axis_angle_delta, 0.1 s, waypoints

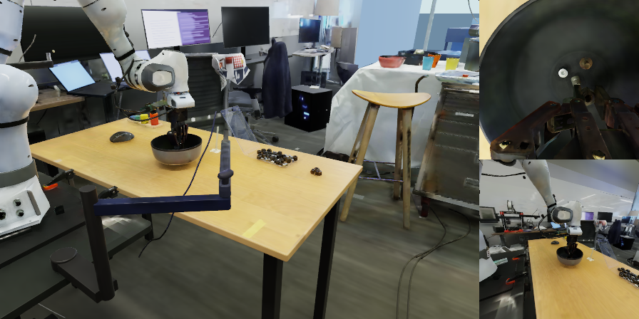R 509 -86 43, -4 -2 -100, 93 37 -4, 16. Camera -316 -940 501, 75 53 -39, 58 -81 0

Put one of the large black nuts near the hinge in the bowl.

position: 0.8 0.3 -1.2; rotation: 0.54 -0.84 0.00 2.2; gripper: 3.2
